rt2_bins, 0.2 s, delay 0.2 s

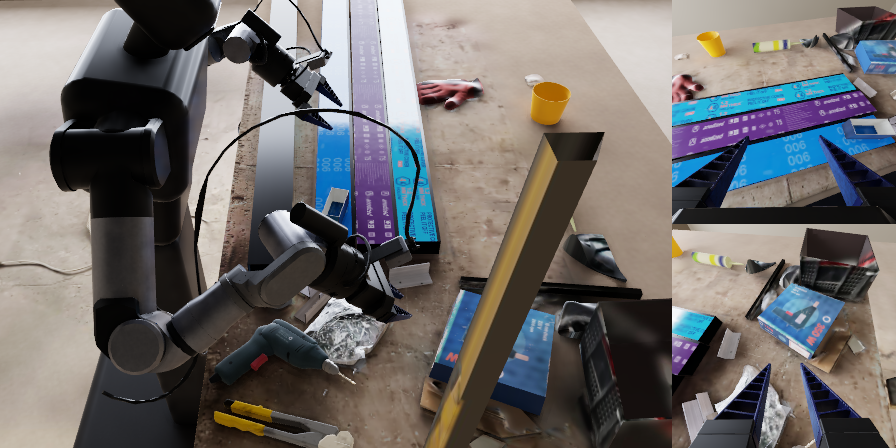R 446 -272 162, 72 19 -67, 24 -97 -2, 44. L 340 321 175, 78 -22 -58, -26 -96 1, 103. Camera 301 -974 1044, 2 72 -69, 100 -3 0

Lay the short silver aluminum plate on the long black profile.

0 137 168 111 122 151 123 175 128 128 128 128 128 128 0
